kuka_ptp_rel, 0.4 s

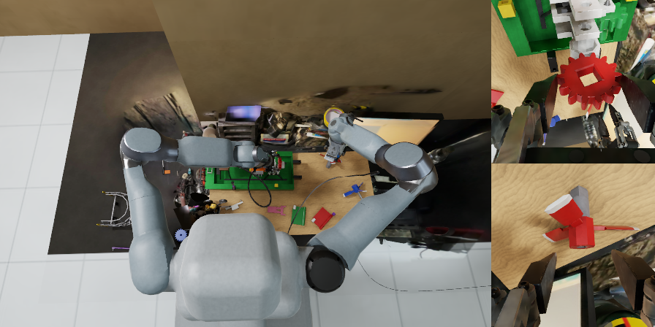R joints -139 -42 60 80 -15 25 -43, 471 -453 243, 2 -19 -98, 48 86 -16, 51. L joints -28 -76 87 -99 108 -33 -1, 405 -177 322, 14 -50 -85, 98 -4 18, 54. Camera 60 -28 1460, 29 0 -96, -3 -100 -1

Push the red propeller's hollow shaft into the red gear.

R: PTP_REL {A1 -2.54, A2 -0.76, A3 0.15, A4 -1.81, A5 -0.64, A6 -0.44, A7 1.80}
R: GRIP(52.1)
L: PTP_REL {A1 -0.08, A2 -0.08, A3 0.06, A4 0.06, A5 -0.04, A6 0.03, A7 -0.11}
L: GRIP(39.3)
